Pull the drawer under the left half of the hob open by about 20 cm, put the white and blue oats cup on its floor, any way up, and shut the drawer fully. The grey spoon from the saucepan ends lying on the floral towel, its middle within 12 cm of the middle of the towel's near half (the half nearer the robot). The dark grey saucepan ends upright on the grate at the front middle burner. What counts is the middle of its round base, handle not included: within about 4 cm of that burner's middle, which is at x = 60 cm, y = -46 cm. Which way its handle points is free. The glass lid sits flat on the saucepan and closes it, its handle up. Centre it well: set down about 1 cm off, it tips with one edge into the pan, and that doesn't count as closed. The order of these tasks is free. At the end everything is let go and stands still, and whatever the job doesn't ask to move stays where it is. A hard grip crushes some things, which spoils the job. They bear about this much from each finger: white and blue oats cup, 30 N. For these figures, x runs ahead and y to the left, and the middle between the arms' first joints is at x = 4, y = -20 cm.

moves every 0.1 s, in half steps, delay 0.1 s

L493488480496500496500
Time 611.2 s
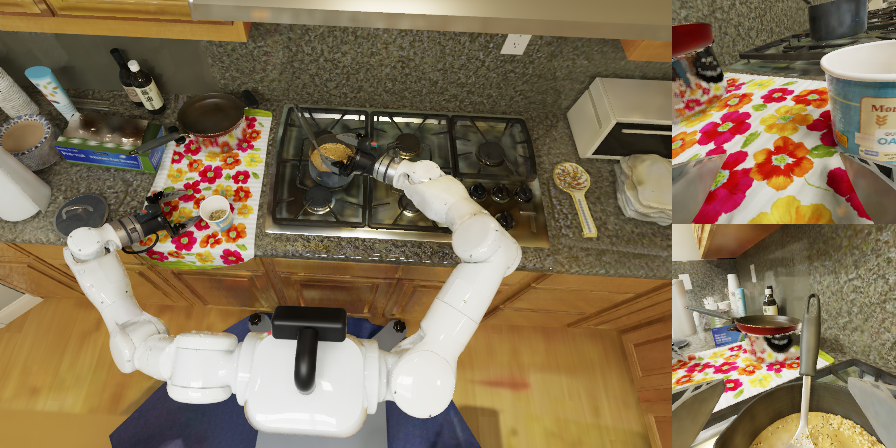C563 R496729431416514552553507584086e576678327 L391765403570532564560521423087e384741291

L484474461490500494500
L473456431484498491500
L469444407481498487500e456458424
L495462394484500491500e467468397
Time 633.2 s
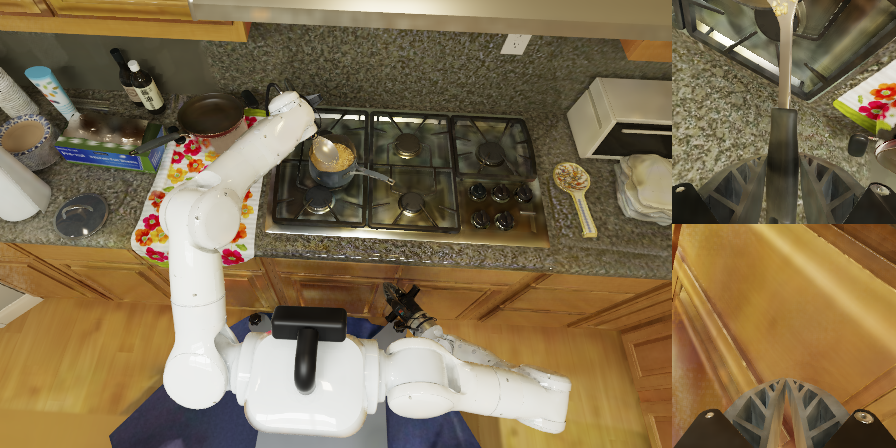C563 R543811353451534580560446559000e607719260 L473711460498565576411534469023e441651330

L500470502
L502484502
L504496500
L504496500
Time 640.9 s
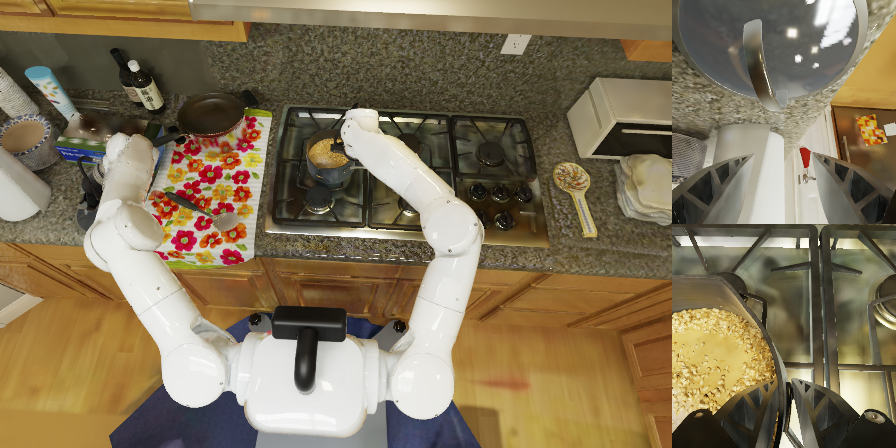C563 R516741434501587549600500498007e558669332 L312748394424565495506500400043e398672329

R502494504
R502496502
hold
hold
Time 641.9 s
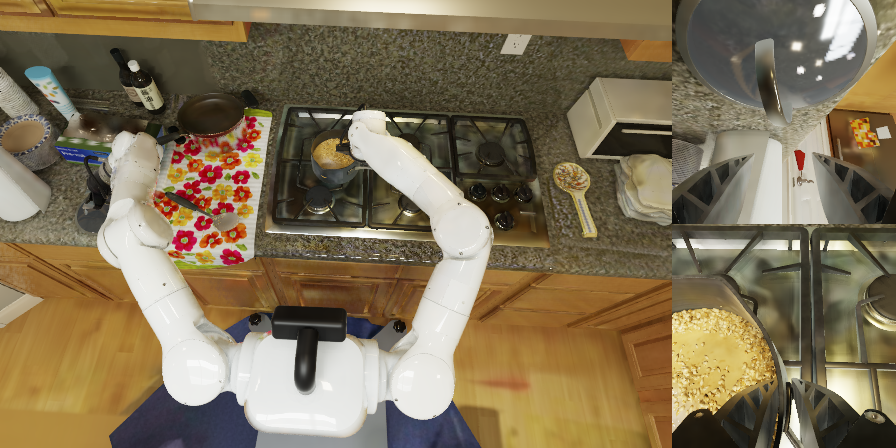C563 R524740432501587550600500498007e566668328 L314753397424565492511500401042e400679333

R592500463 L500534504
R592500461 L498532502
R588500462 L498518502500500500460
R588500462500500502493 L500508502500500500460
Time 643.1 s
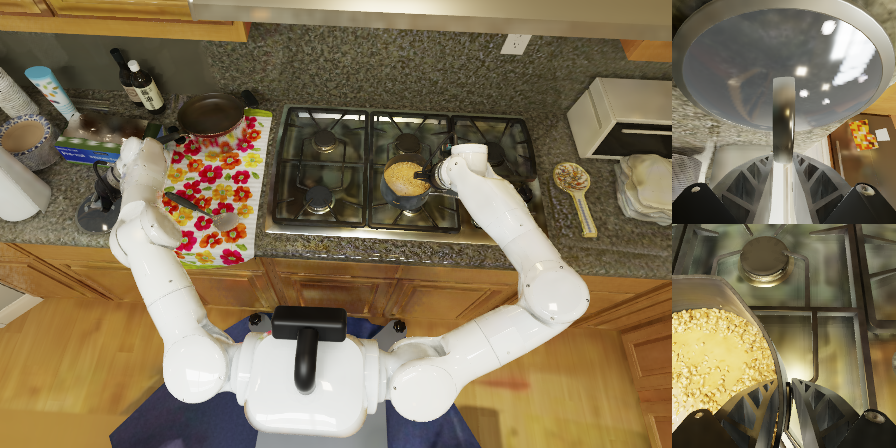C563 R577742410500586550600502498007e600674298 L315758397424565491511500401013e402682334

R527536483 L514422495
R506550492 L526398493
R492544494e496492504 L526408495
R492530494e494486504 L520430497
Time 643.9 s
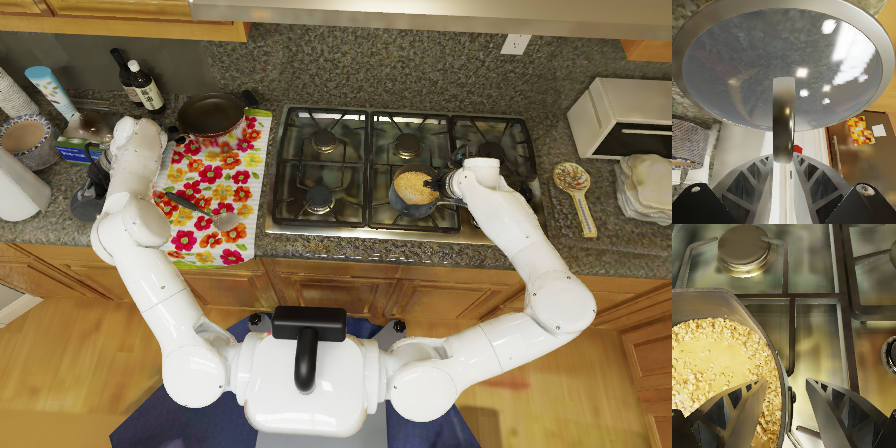C563 R581748409498585552600504497028e602675294 L321738396424565491511500401013e402669330

R497518488 L496492498
R497518488 L496492498
R498516490 L498494500
R500512494
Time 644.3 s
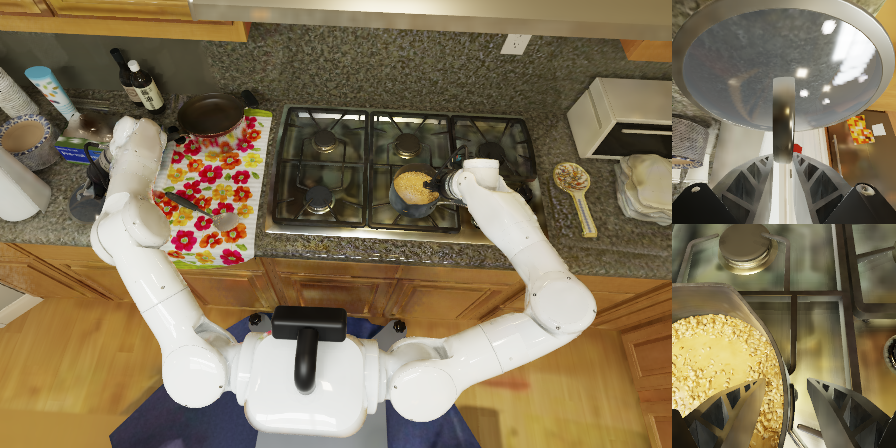C563 R580749409498586551600504498029e602675294 L321738396424565491511500401013e402669330

R500506496
hold
hold
hold
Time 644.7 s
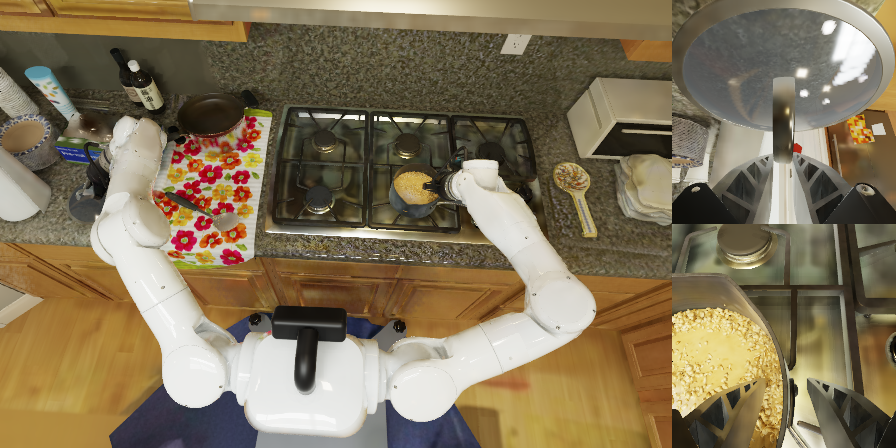C563 R580750408498586550600504498029e602675294 L321737396424564491511500401013e402666328

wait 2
R500480496 L524496499500508500490
R502460490 L550490500500518500490
R503434486 L590484500500532498490
R503420484 L618482496500540498490
R525420481508488500500e510490457 L636480497500546498490
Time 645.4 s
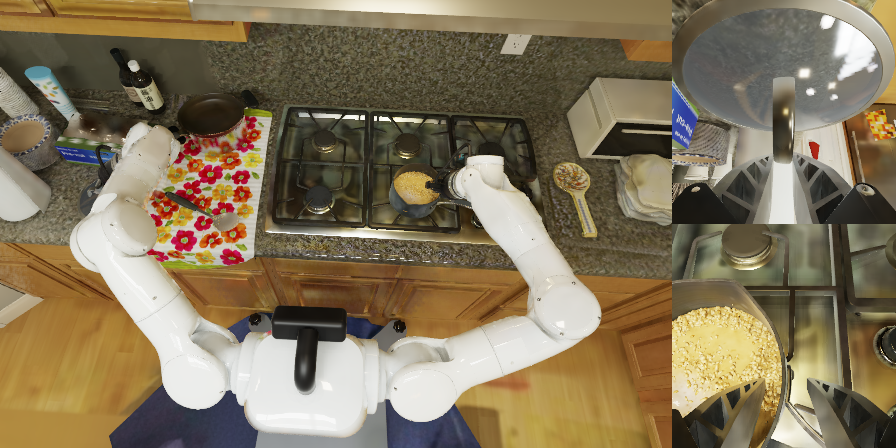C563 R581743404498587549600503498029e603674291 L334734396423564504495501400013e402656321

R549426474510476500500e507472438 L640478497498548500490
R580440464512468501500 L640478499498546500490
R600438463516462501500 L640480505500546500490
R606442457516458501500e511508443 L645480509500546500490
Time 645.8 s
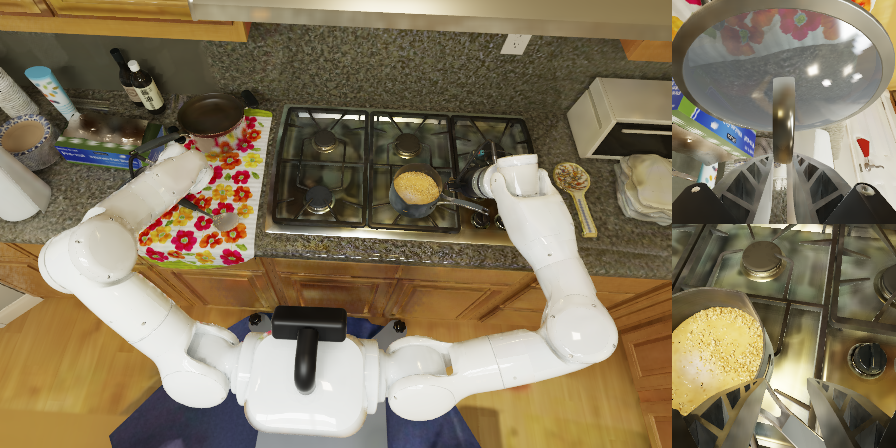C563 R591729399487583554598502520029e604670281 L365729396430564531459500409013e404642306

R614446448514454501500e504494458 L647480509500546500490
R602456447510460500500e497484474 L649482515500548500490e498486466
R588466450506468498500e495484486 L647484515500546498490e495492476
R555480471502486498500 L647488515500544498490
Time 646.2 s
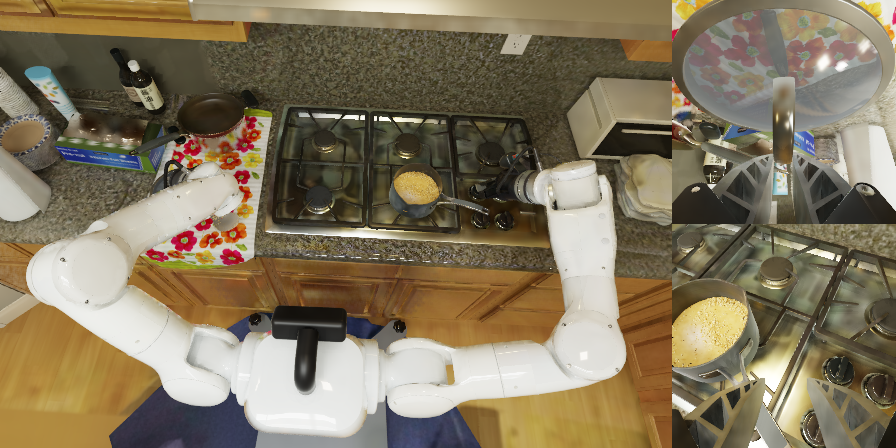C563 R603722393473579556591501542029e605670276 L391725398442564550435499424013e405637299

R522490495 L649486517502544498490
R502496502 L651486517502546500490
R502498502 L649484517500546500490
L647486515500544500490
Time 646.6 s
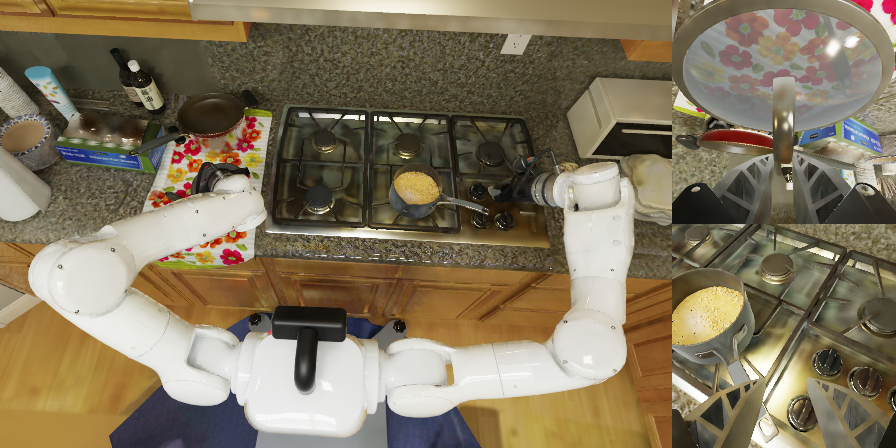C563 R608721391472579555589500545029e605669276 L425722402463565567412499452013e408636298

L649488517502542498490e511502519
L649494513500544500490e513506527
L649494513500542498490
L647492511500540498490
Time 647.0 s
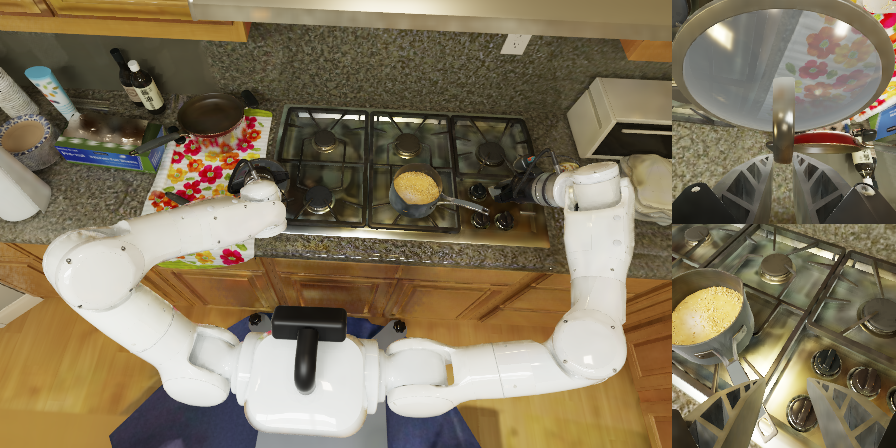C563 R608721391472579555589500545029e605669276 L454720405486564575402500481013e412635302

L649494511500540500490
L647496509500538500490
L645498507500538498490
Re496488498 L645500507500538498490
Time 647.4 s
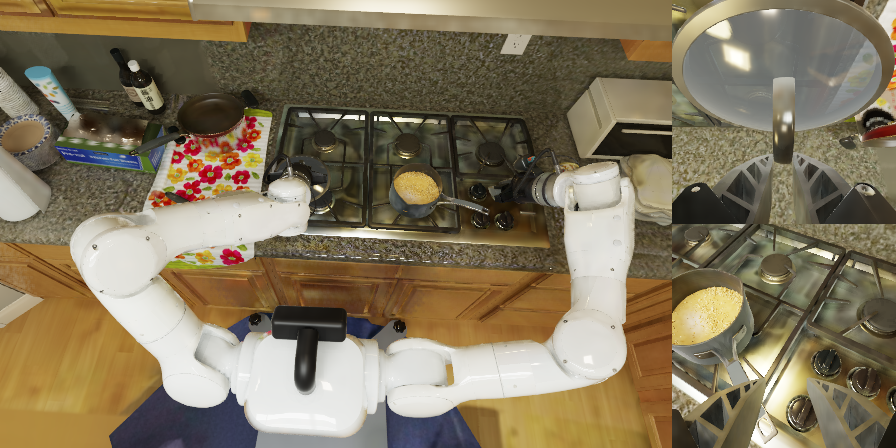C563 R608721391472579555589500545029e605669276 L481719407504565576400500506013e419635307

Re496488498 L644502505500536500490
R504502498 L646502503500536500490
L646504503500534498490e548524546
L642504503500534498490e550528548
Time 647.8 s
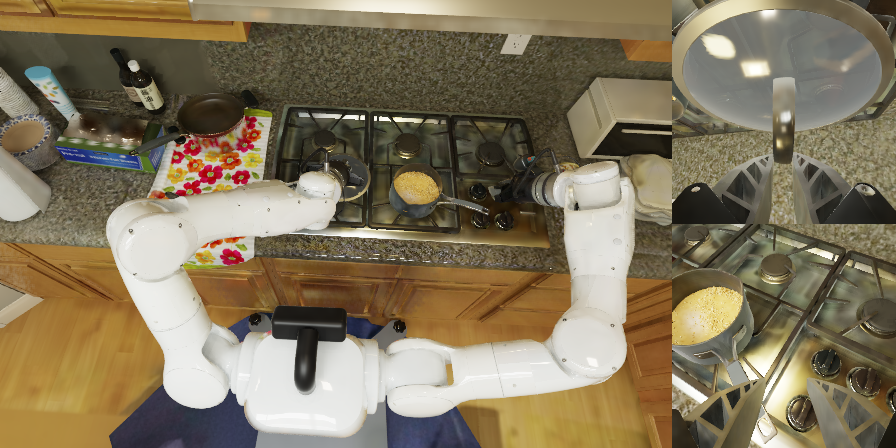C563 R608721391472579555589500545029e604668276 L510719408524565573405499532013e429638314

L644506501500534498490
L646502503500534498490
L646504501500534498490
L640504501500532496490
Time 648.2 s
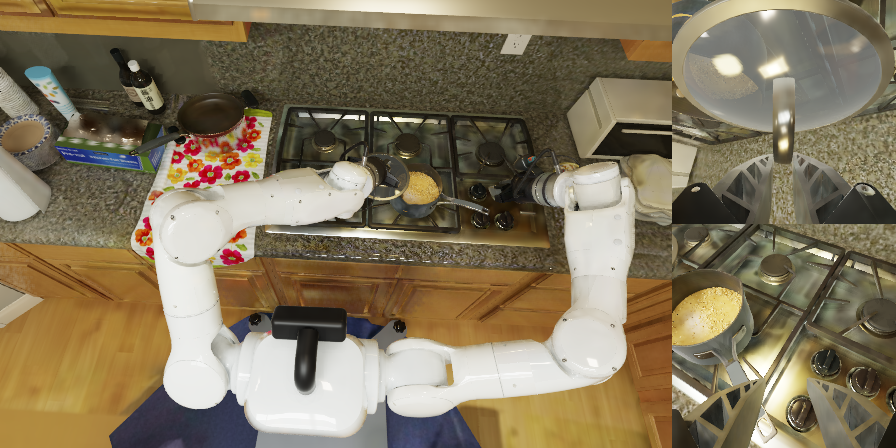C563 R608721391472579555589500545029e604668276 L539721409541565564416499554013e441643322

L634504499500532498490
L600502499500524498490
L570500499500516498490
L534500498498506498490
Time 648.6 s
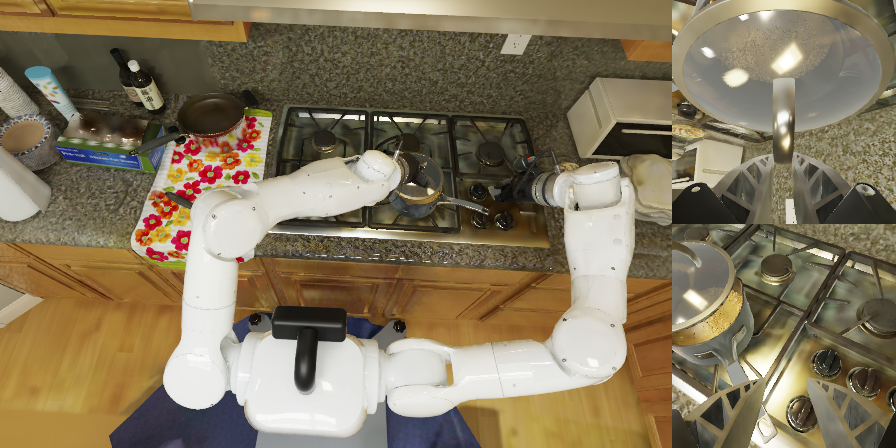C563 R608721391472579555589500545029e604668276 L561721410553564555428499570013e453650327

L514498499
L506498498
L504498498
L504498498
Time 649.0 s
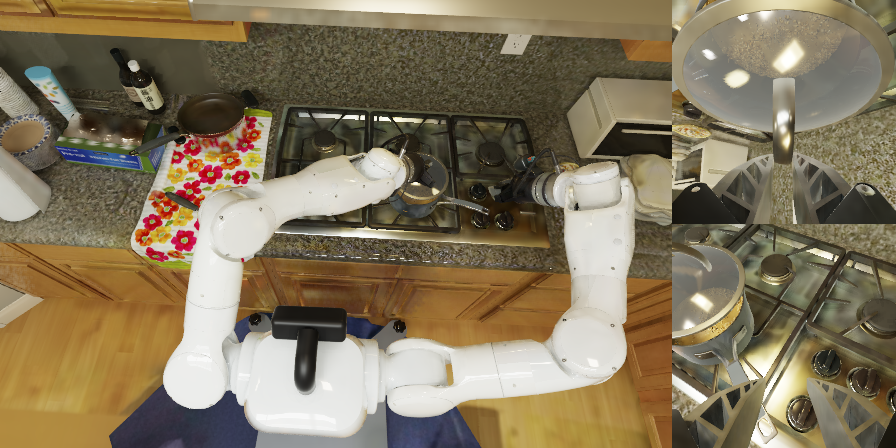C563 R608721391472579555589500545029e604668276 L564722410554565554429499571013e455652328

L504498498
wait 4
L500512498
L500528494
L496534494
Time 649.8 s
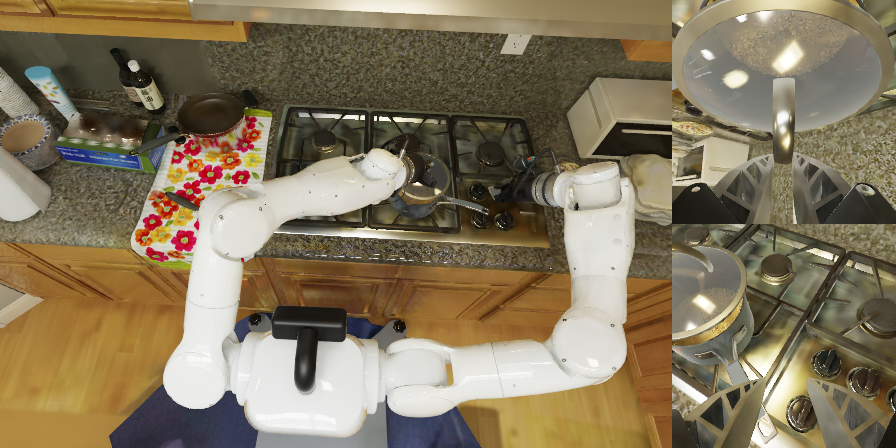C563 R608721391472579555589500545029e604668276 L565722409555564554429501571013e455652328

L496528498
L498516500
L498516498
L498510500
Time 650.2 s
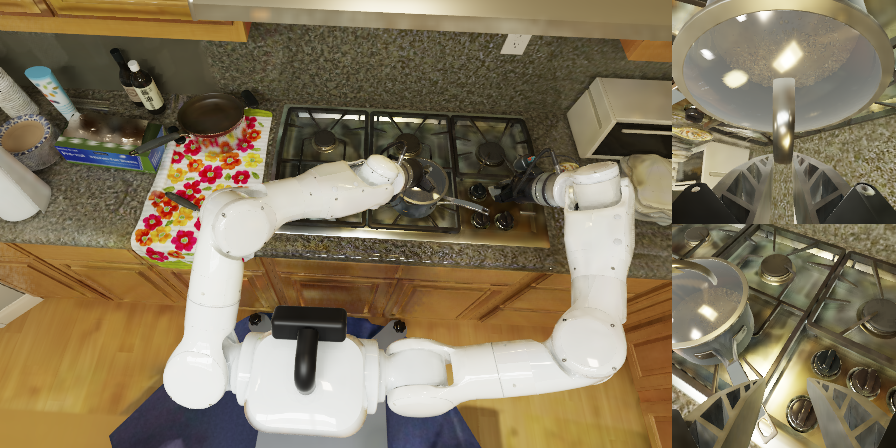C563 R608721391472579555589500545029e604668276 L564726409555564554429501571013e455653329

L496508500
L498504500
L498504500
L498504500
L498504500
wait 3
L500502498500502500523
L500502498500502500523
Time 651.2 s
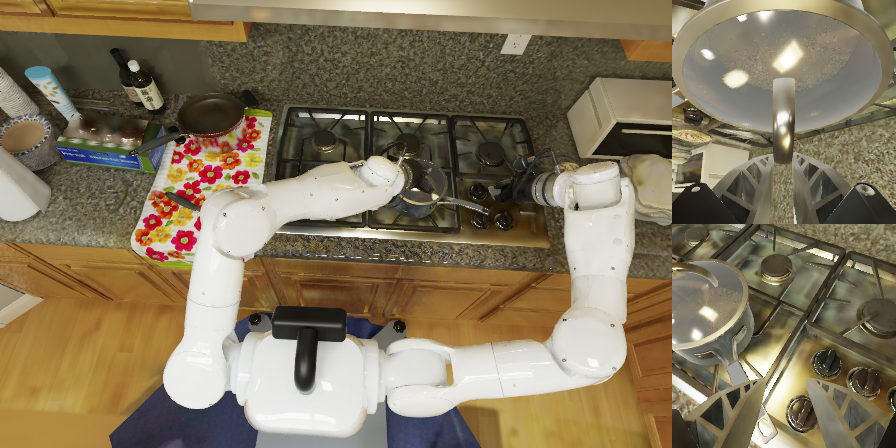C563 R608721391472579555589500545029e604668276 L564727409555564554430500571015e455654329

L498502500500500500517
hold
hold
hold
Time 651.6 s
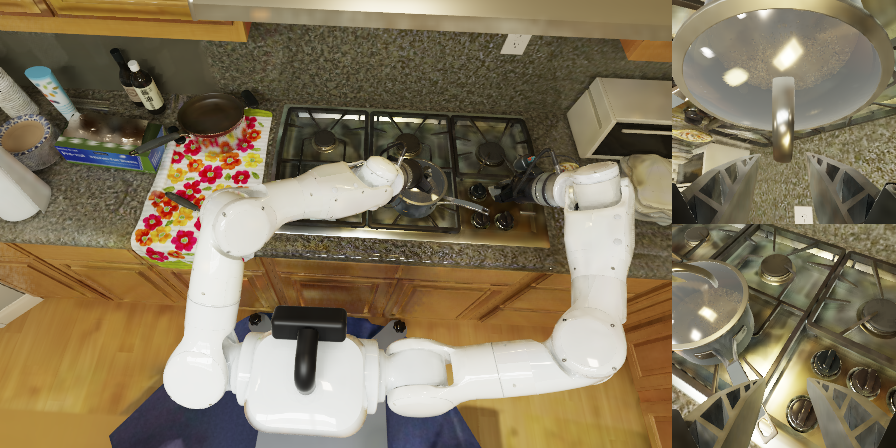C563 R608721391472579555589500545029e604668276 L564727409555564554430500571034e455653329

hold
L489486489
L479470479
L469454474
L460454468
L438452461
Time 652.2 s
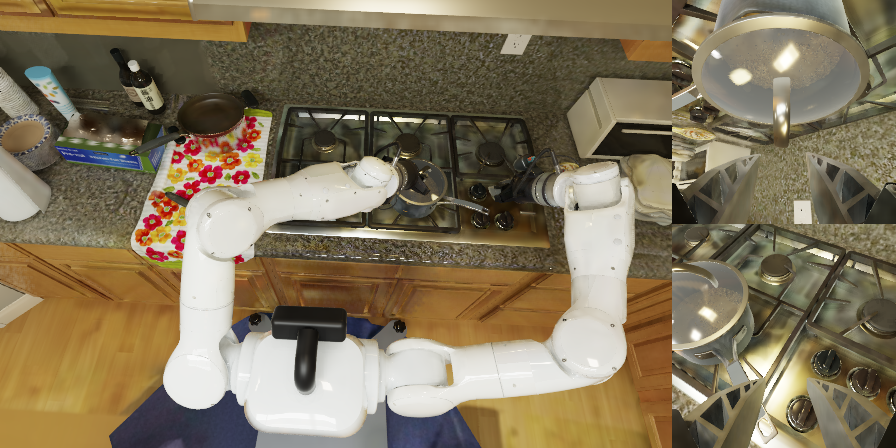C563 R608721391472579555589500545029e604668276 L558721404555564554430500571034e447647325

L420452456
L412450458
L414452458
L434464469
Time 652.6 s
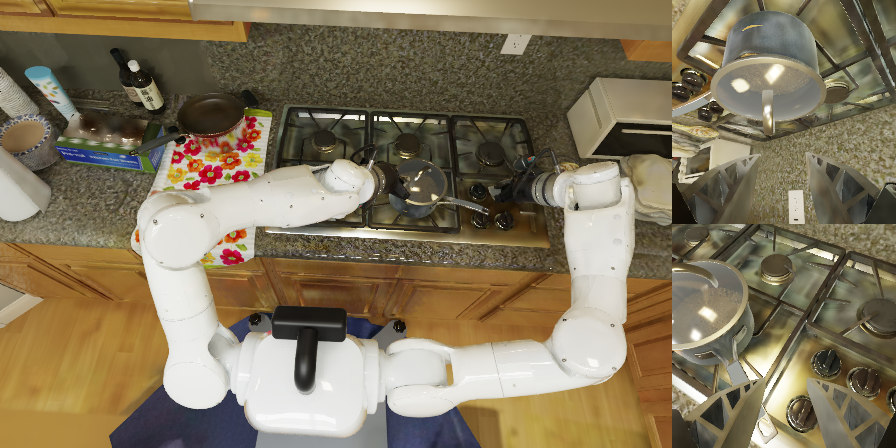C563 R608721391472579555589500545029e604668276 L541712394555564554430500572034e433640318

L455476482
L478492491
L492496498
hold
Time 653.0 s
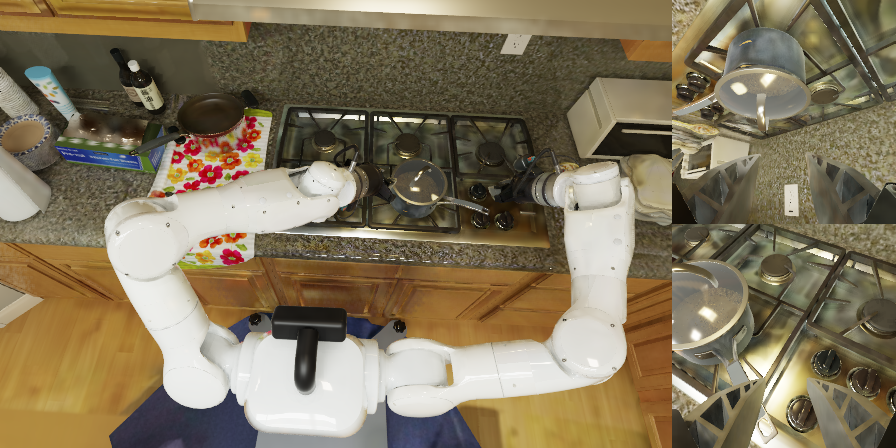C563 R608721391472579555589500545029e604668276 L536709392555564554430500571034e425638314

hold
hold
hold
hold
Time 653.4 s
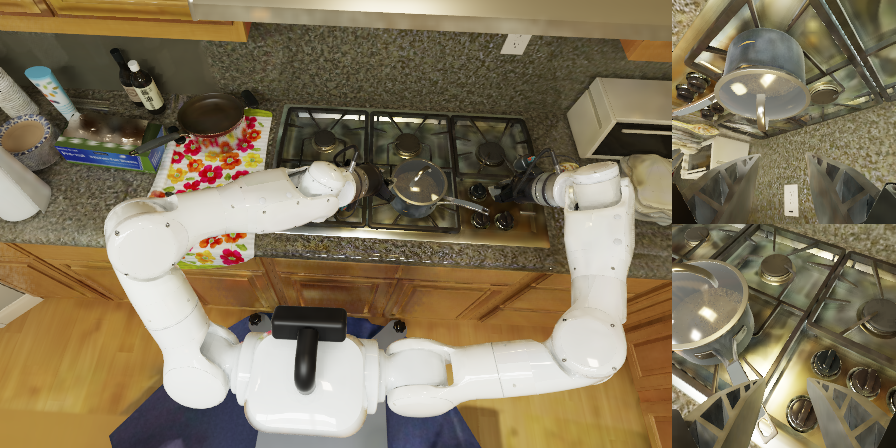C563 R608721391472579555589500545029e604668276 L536709392555564554430500571034e425638314

hold
hold
hold
hold
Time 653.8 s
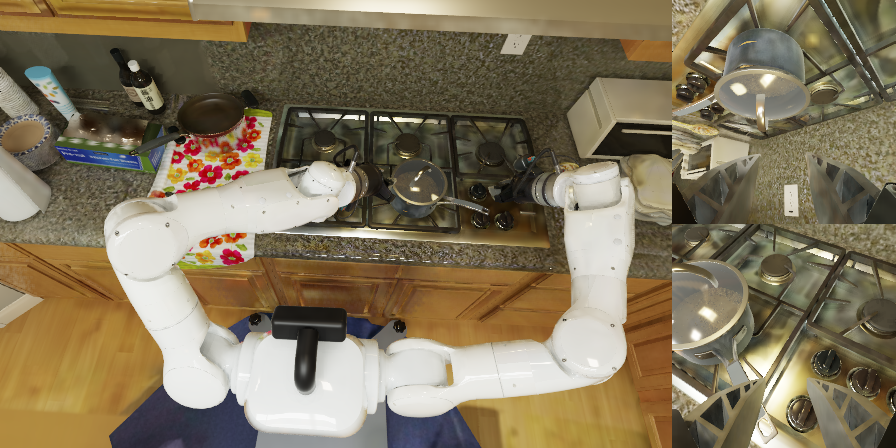C563 R608721391472579555589500545029e604668276 L536709392555564554430500571034e425638314

hold
hold
hold
hold
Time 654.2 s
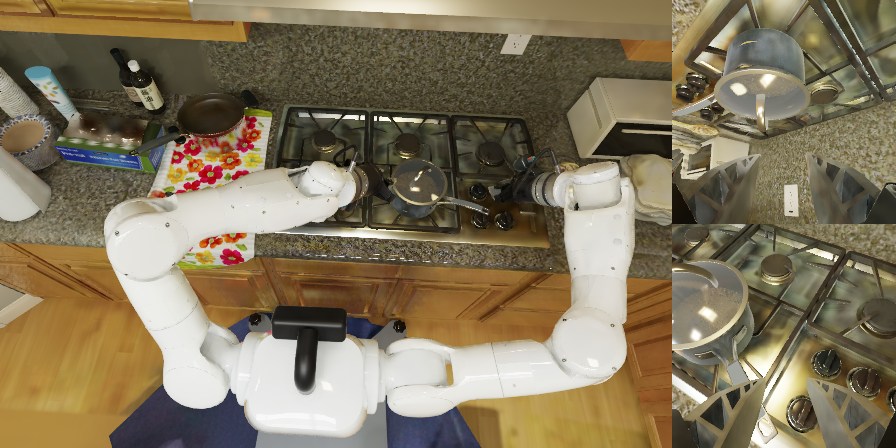C563 R608721391472579555589500545029e604668276 L536709392555564554430500571034e425638314

done
